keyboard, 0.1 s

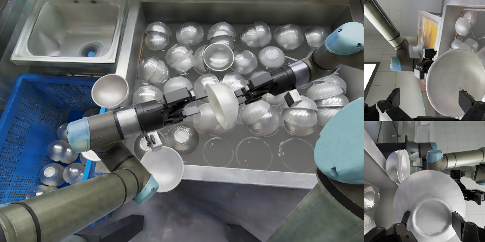R 136 562 265, -93 7 -35, -6 -100 -2, 63. L 25 487 222, 92 19 34, -17 98 -6, 87. Camera 901, -5 94 33, 100 5 0

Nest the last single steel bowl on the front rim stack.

R> x40 L> d9 f2 w4 x42
